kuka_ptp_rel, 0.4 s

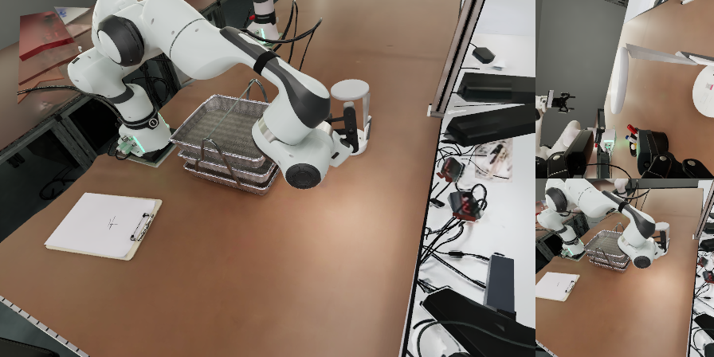R joints -10 49 -4 -74 68 79 -51, 661 136 233, -11 97 -22, 26 -18 -95, 44. Camera 874 -568 739, -37 57 -74, 90 43 -12

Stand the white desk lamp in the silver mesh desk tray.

PTP_REL {A1 -1.93, A2 4.66, A3 2.15, A4 3.91, A5 4.59, A6 -0.64, A7 4.53}
GRIP(43.6)
